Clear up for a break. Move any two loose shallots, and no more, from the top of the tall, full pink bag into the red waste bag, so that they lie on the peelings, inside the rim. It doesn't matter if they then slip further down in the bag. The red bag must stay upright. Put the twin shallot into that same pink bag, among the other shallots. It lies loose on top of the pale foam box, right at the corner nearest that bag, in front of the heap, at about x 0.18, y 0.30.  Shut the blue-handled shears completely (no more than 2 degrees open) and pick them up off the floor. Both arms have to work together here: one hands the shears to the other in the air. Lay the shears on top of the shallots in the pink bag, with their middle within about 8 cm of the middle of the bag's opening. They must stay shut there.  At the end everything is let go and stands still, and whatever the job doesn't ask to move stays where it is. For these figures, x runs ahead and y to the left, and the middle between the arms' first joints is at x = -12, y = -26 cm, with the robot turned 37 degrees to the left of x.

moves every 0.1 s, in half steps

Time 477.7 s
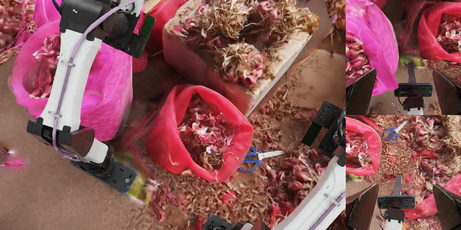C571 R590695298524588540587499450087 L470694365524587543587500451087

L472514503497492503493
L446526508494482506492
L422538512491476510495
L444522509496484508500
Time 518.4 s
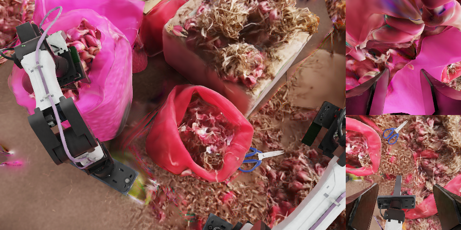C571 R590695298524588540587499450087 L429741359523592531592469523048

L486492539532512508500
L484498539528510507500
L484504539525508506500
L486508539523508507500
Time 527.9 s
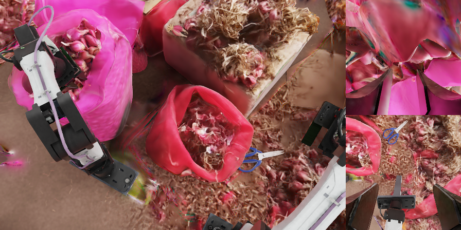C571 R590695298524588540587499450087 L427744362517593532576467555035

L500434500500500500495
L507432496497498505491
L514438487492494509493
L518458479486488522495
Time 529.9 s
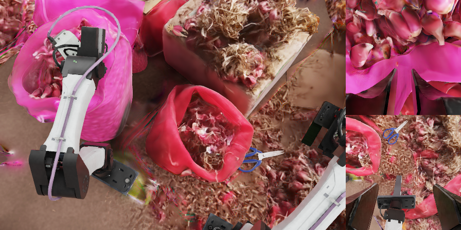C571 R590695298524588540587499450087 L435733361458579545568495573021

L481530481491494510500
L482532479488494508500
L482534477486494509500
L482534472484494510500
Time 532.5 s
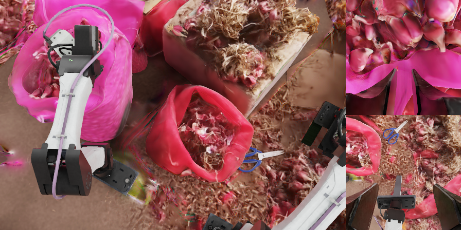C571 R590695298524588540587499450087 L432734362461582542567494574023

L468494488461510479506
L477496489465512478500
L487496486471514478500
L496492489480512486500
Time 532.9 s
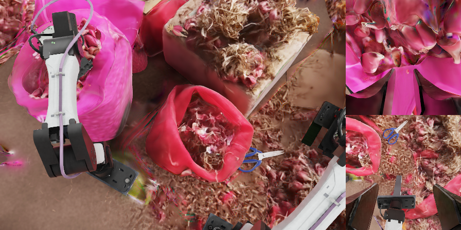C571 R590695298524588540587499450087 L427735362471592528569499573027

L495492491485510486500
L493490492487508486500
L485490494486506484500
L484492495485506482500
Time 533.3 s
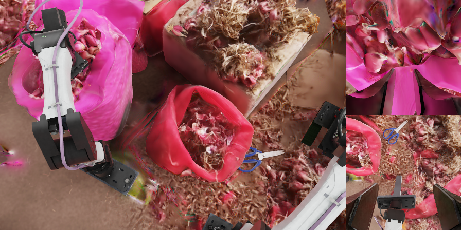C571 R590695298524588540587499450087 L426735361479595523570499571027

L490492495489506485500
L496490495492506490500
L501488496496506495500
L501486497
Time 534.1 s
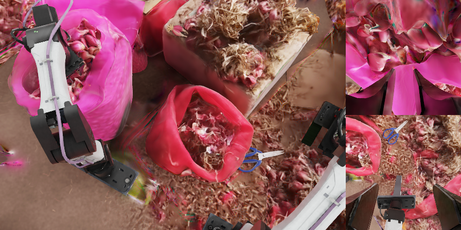C571 R590695298524588540587499450087 L425734361485597520572498569027

hold
hold
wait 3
L500514500
L500530500
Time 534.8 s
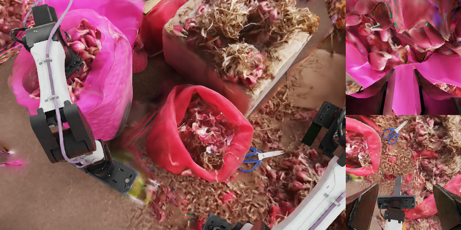C571 R590695298524588540587499450087 L425734360485597519572498569027

L501540497
L501546497
L501540502
L498526507507500502500
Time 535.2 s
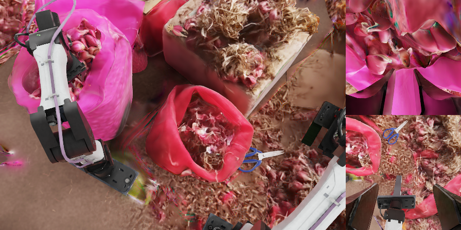C571 R590695298524588540587499450087 L425739359486598516572499569027

L498524507507500502500
L500522506507500502500
L499522504
L499522503
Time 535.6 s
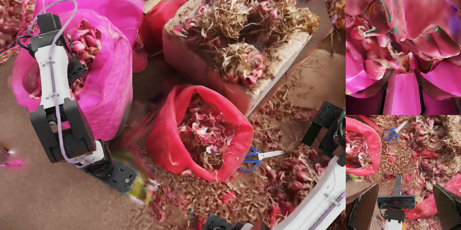C571 R590695298524588540587499450087 L425742359485598517572499569027

L499522504
L501520502
L501516502
L501512502
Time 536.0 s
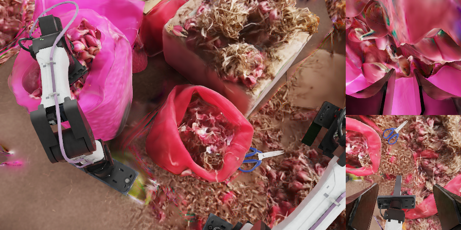C571 R590695298524588540587499450087 L425744359485598517572499569027

L499508504
L501508502
L501508502
L501506502
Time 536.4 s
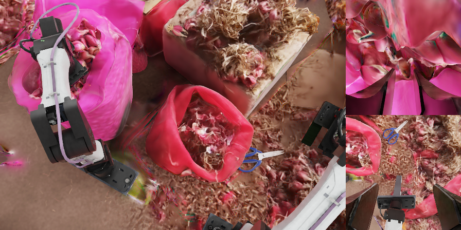C571 R590695298524588540587499450087 L425745359485597517572499569027

L499498503
L499496504
hold
hold
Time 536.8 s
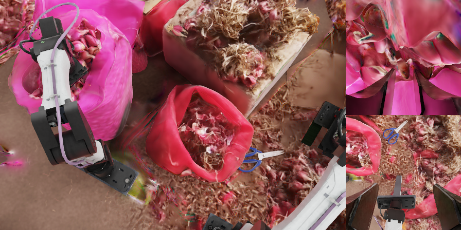C571 R590695298524588540587499450087 L425745360485597519572498569027

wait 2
L501506497
L501512497
L502516499
L501514502
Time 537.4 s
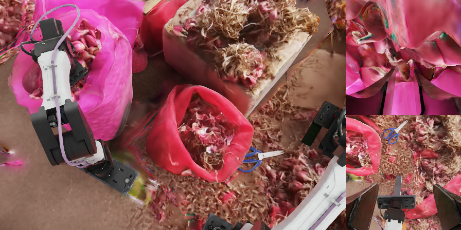C571 R590695298524588540587499450087 L425746359485597519572498569027

L500516500
L500518500
L500518500
L501518502
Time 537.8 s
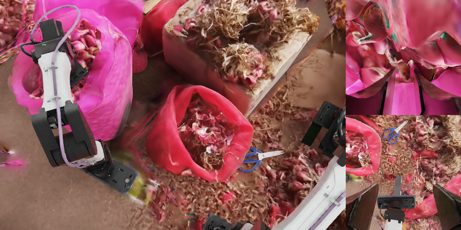C571 R590695298524588540587499450087 L425746359484597520572497569027

L503516501
L503516501
L502516499
L500516500
L500516500
L502514499
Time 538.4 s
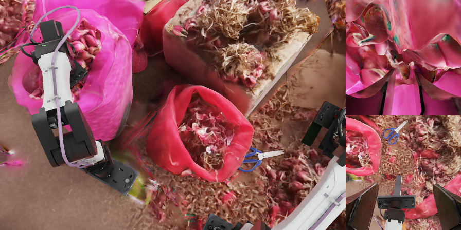C571 R590695298524588540587499450087 L424747359484596521572497569027

L502512499
L504510499
L504510499
L504508499
L504508499
L504508499
L504508499
L504508499
L504508499
L504508499
L504508499
L504508499
L504506499497500497495
L504506499497500497495
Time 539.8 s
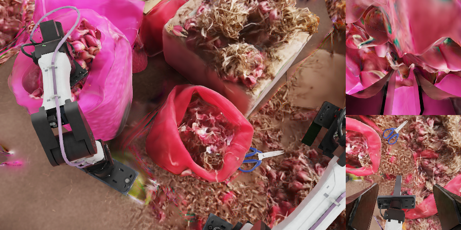C571 R590695298524588540587499450087 L424747359483597520572498569026

L504506499497500497492
L504504499497500497492
L504504499497500499495
L504504499497500499495
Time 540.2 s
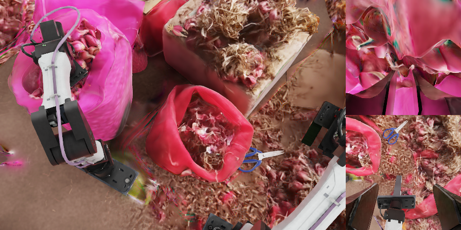C571 R590695298524588540587499450087 L424748359484597520572498569023

L504504499497500499506
L504504499
L504504499
L504504499
L504504499
L504504499
L504504499
L504504499
L504504499
L504504499
L504504499
L504504499
L504504499
L504494499
L502484499
L502470499
L502456499
L503434501
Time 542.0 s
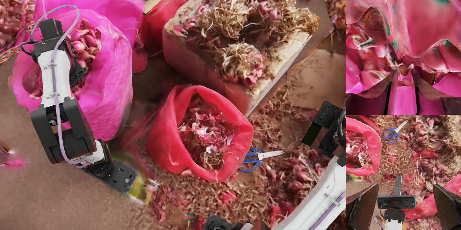C571 R590695298524588540587499450087 L424746360484597519572498569020

L504416499502500499505
L503430495
L505452490498500501505
L505470484496500499505
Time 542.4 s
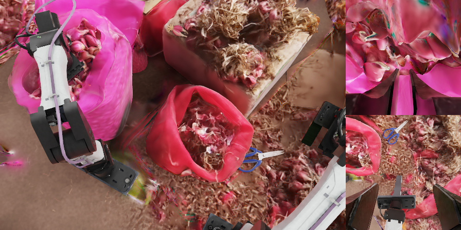C571 R590695298524588540587499450087 L424740361485597520572497569014

L502472489
L502472493501500502505
L501470497
L499474498503500501505
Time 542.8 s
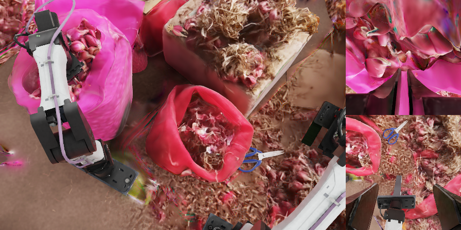C571 R590695298524588540587499450087 L424738360485597519572498569009

L501482497503498501505
L501490497
L501494497503500501505
L500494500
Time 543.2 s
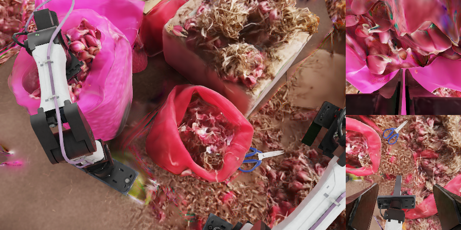C571 R590695298524588540587499450087 L425737360485597518572498569003

L501494502503500501505
L501498502502500499505
hold
L499500503500500500505
hold
L497504499513498500529
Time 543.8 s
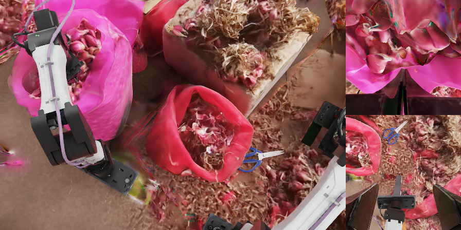C571 R590695298524588540587499450087 L425736360485597519572497569004

L498508494527498497529
L497522491528498497531
L495532497527498497512
L491540511519500500508
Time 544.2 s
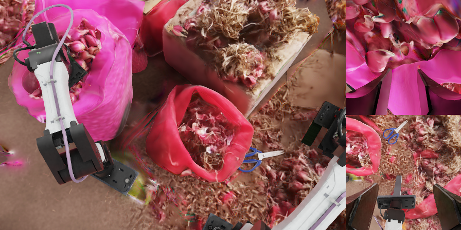C571 R590695298524588540587499450087 L426738356486595529570489570039

L493544517513502500500
L491538518509502501500
L491524516509502501500
L490522514507502502500
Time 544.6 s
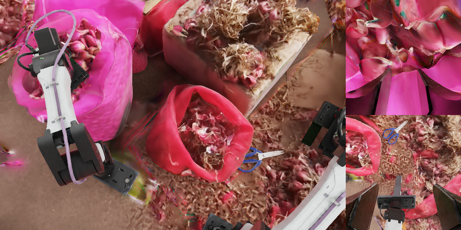C571 R590695298524588540587499450087 L426742357487594532571486570039

L491526510
L492526507
L493528504
L492526507
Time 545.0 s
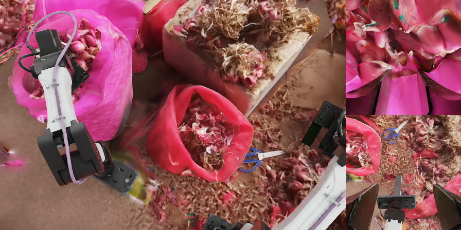C571 R590695298524588540587499450087 L426744358486593533571486569039

L494526506
L492528503
L492528503
L492528501
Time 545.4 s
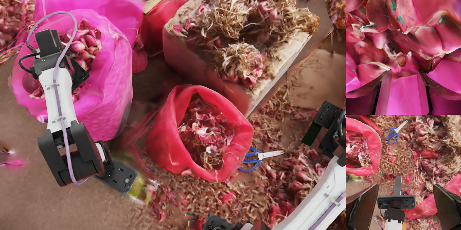C571 R590695298524588540587499450087 L426744358487593534571485569039

L492528501
L492528501
L492528501
L492528501
L494526500
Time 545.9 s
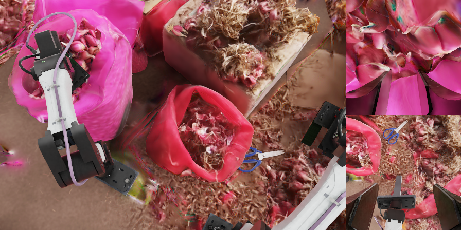C571 R590695298524588540587499450087 L426744358487593535571484569039

L494526502
L494526500
L494526500
L494526500
L494526500
L494526500
L494526500
L494526500
L494526500
L494500500
L494474500
L492450501
L491428499
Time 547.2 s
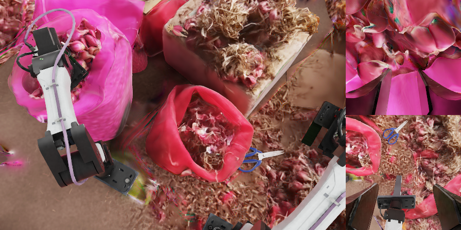C571 R590695298524588540587499450087 L426741359487592536571484568039

L488444489492516503500
L488470472484530503500
L487496460478542503500
L486504458476552504500
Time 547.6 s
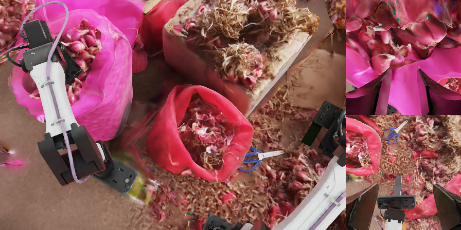C571 R590695298524588540587499450087 L424734358487593535577487562039

L485504463480554503505
L487502467485552501505
L488500472487546500500
L494498481491534499500
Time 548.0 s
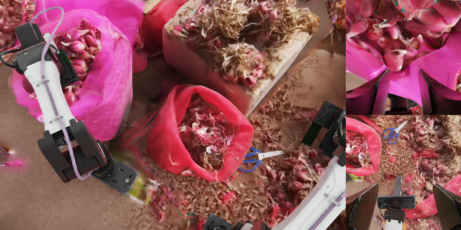C571 R590695298524588540587499450087 L421735353493595530590493543043

L495498485493530498500
L495498485495528497500
L492498484495530497500
L492498484495530497500
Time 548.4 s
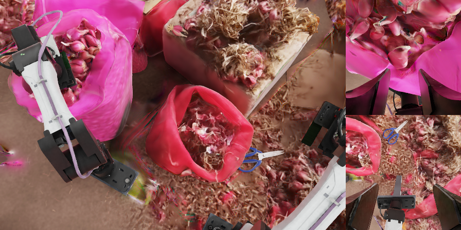C571 R590695298524588540587499450087 L420735351496596529594494533043

L496498487495526497500
L497498491495518497500
L501498496497512497500
L501496497497508497500
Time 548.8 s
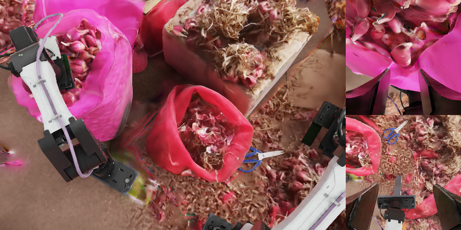C571 R590695298524588540587499450087 L419735349498596528597495524043

L499496498499504496500
hold
hold
hold
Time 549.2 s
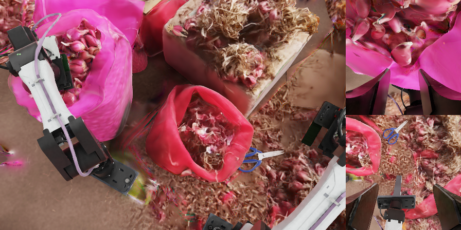C571 R590695298524588540587499450087 L419734349500596527597494523043

hold
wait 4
L498514501
L496526501
L496536499498500501507
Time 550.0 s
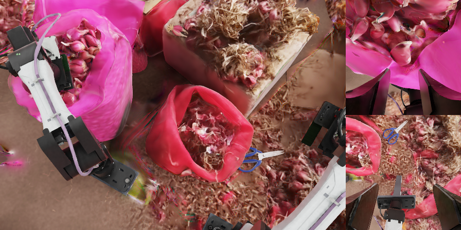C571 R590695298524588540587499450087 L419735349501596527597493523045

L495544497497502499507
L494542500
L493538504
L496534508
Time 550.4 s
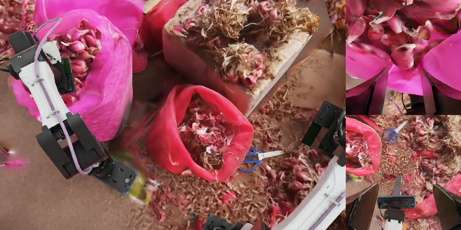C571 R590695298524588540587499450087 L419739348502597525597492522050

L498530507
L498528507
L498528507
L500526506
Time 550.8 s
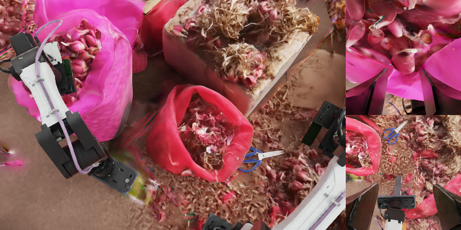C571 R590695298524588540587499450087 L418741348502597525597492522050

L499526504
L501522504
L501518504
L501516502
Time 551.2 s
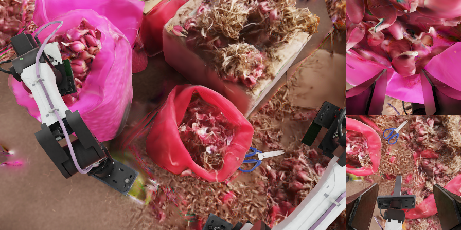C571 R590695298524588540587499450087 L418742349502597526597493522050

L503516501
L503516501
L503514501
L499508503
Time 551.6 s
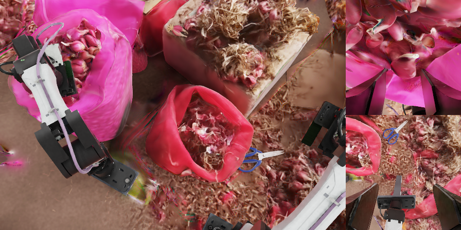C571 R590695298524588540587499450087 L418744348502597526597492522050

hold
hold
hold
hold
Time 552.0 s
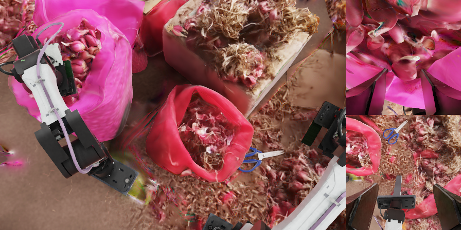C571 R590695298524588540587499450087 L418745349501596526597493522050

hold
L501506497
L501512497
L502512499
L501512502
L499510503
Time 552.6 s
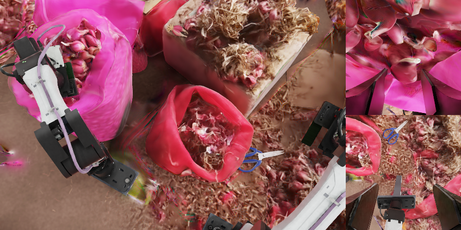C571 R590695298524588540587499450087 L418747349502597526597492522050

L499512503
L500512500
L499508498
L501504496
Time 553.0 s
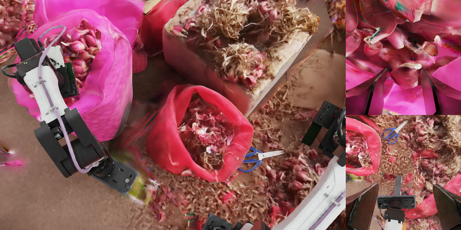C571 R590695298524588540587499450087 L418748349501596527597492522050

L501502496
L501502496
L501502496
L501502496
L501502496
L501502496
L501502496
L501502496
L501502496
L499500498498498501494
L499500498498498501494
L499500498498498501488
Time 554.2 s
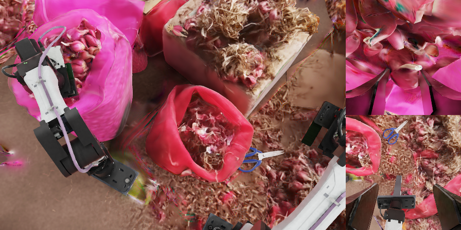C571 R590695298524588540587499450087 L418748349501596527597492522043

L499498498501500502488
L499498498501500502488
L500498500501500502488
L500498500500500500494
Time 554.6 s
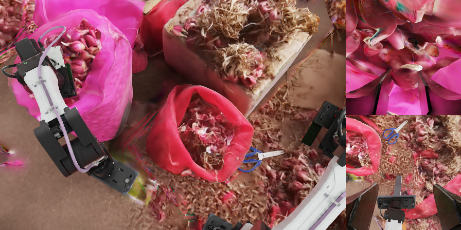C571 R590695298524588540587499450087 L418748349501596527597492522038

L502498499500500500494
L502498499502500499494
L502498499500500500504
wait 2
L501478502
L501460504
L502434506
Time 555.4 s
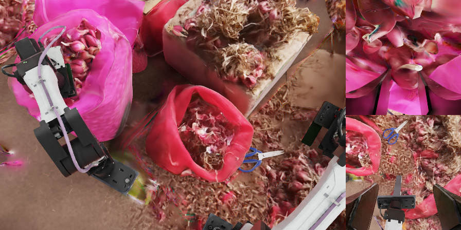C571 R590695298524588540587499450087 L418747349502597525597492522038

L498414511
L498398511
L502392506
L506424500
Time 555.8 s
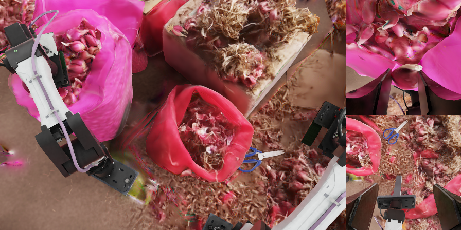C571 R590695298524588540587499450087 L417732351499596529597494522038

L507460496
L508492491494498496500
L503496497
L499494504
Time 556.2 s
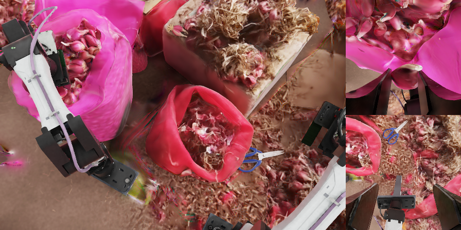C571 R590695298524588540587499450087 L419729350501596526597493522038

L498494507
L496494508
L496494508
L496494508
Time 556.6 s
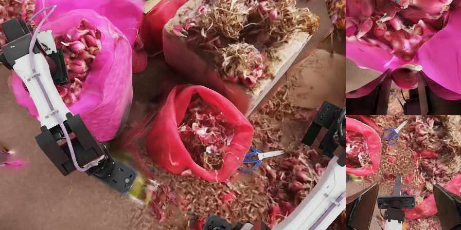C571 R590695298524588540587499450087 L418729350501597526597493523038

L497496505
L499498503
hold
hold
L532468514497502499500
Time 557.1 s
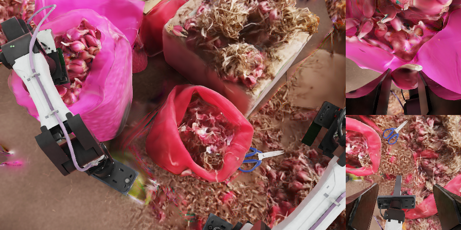C571 R590695298524588540587499450087 L418729350501596527597493523038

L567438524495504497500
L588436529495504497500
L590456516492498496500
L584480503485494494500
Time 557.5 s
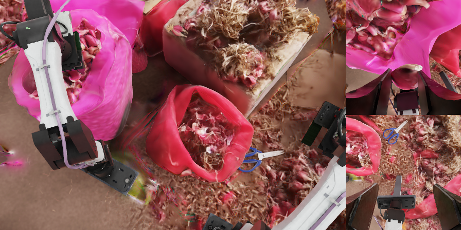C571 R590695298524588540587499450087 L431718357503596529599492515038

L554492498486490496500
L555502500489490498500
L563510498491490499500
L580514500491494499500
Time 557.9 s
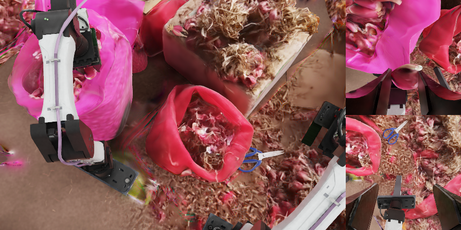C571 R590695298524588540587499450087 L444718359505597523599492515038

L559514501493494498500
L553524495493492498500
L556530490494492500500
L571540484492496501500
